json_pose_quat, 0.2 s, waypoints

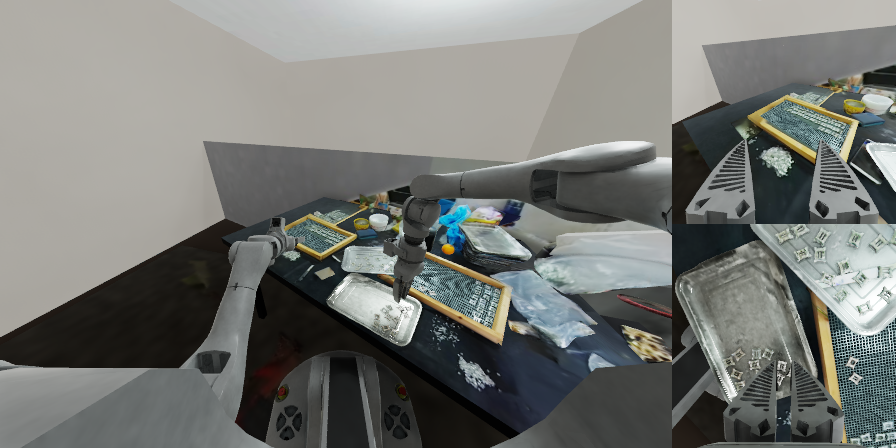R 256 -207 47, 0 1 -100, 58 -82 -1, 25. L 511 231 139, 90 0 -44, 0 -100 0, 119. Base. Camera -242 23 595, 89 0 -45, 0 -100 0
{"right": {"position": [0.256, -0.207, 0.047], "rotation": [0.007, -0.953, -0.303, -0.001], "gripper": 0.025}, "left": {"position": [0.511, 0.231, 0.139], "rotation": [0.001, 0.848, 0.000, 0.530], "gripper": 0.119}, "base": [0.000, 0.000, 0.000]}

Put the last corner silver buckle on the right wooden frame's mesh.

{"right": {"position": [0.248, -0.206, 0.036], "rotation": [0.008, -0.966, -0.258, 0.008]}}
